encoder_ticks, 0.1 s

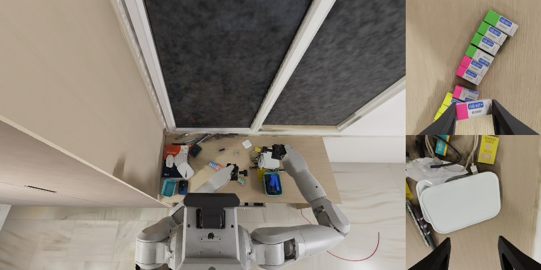R joints -17 -68 32 95 18 -28 62, 547 -493 158, 26 -6 -96, 95 -19 27, 48. L joints 13 -2 -49 -88 -76 48 91, 401 -200 64, 0 -19 -98, -100 4 -1, 36. Camera 78 29 1425, 44 0 -90, 0 -100 0
1858,1272,2412,3134,2252,1733,2757,48,2200,2024,1492,1042,1188,2594,3082,36

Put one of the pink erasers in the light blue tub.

1858,1272,2412,3134,2252,1733,2757,48,2174,2100,1497,941,1129,2584,3095,29
